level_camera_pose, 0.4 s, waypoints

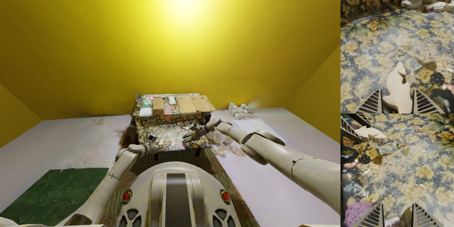R 120 734 528, -64 76 14, 22 0 98, 42. L -95 737 481, 35 70 62, 87 0 -49, 45. Base. Camera 756, 0 63 78, 100 1 0
R530684382436576514522500598042 L476684370535570562587500451045 B500500500

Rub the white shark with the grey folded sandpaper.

R529681383436576514522500598043 L476684370535570562587500451041
